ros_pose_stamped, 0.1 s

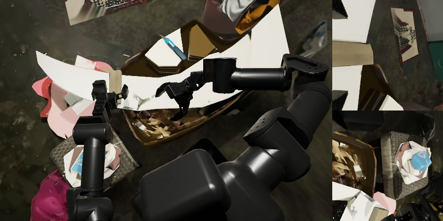R 333 -133 141, 13 70 -70, 99 -17 1, 82. L 588 -53 79, 59 -51 -63, -63 -78 4, 82. Camera 151 -6 1142, 16 -14 -98, -65 -76 0
right_pose: {position: {x: 0.3325, y: -0.1325, z: 0.1413}, orientation: {x: -0.706, y: -0.595, z: -0.296, w: 0.245}}
right_gripper: {position: 0.0823}
left_pose: {position: {x: 0.5877, y: -0.0531, z: 0.0789}, orientation: {x: 0.854, y: -0.294, z: 0.399, w: 0.161}}
left_gripper: {position: 0.0824}

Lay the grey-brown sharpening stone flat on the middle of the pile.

right_gripper: {position: 0.0824}
left_pose: {position: {x: 0.5876, y: -0.0536, z: 0.0637}, orientation: {x: 0.854, y: -0.294, z: 0.399, w: 0.159}}
